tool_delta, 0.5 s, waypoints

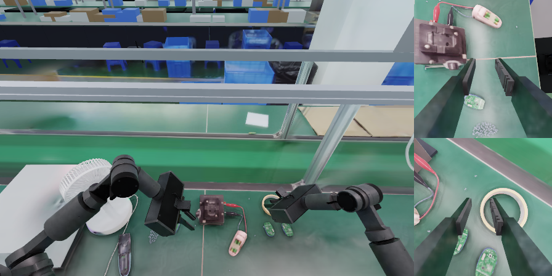R 237 676 402, -33 82 47, 81 0 58, 25. L -50 627 304, 49 87 -3, -8 1 -100, 26. Base. Camera 742, 0 65 76, 100 0 0

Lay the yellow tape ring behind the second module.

R509500487500501500501 L500500500500501501499 B500500500
